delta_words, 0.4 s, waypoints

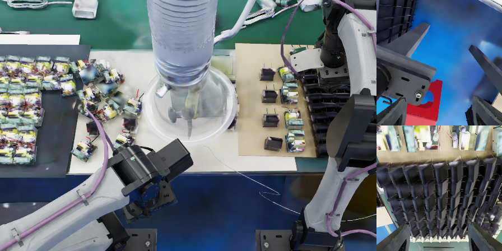R 343 732 458, 21 98 -2, 1 2 100, 54. L -87 787 162, -1 100 -2, 91 2 41, 59. Camera 909, 0 91 41, 100 0 0

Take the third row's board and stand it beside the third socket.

done
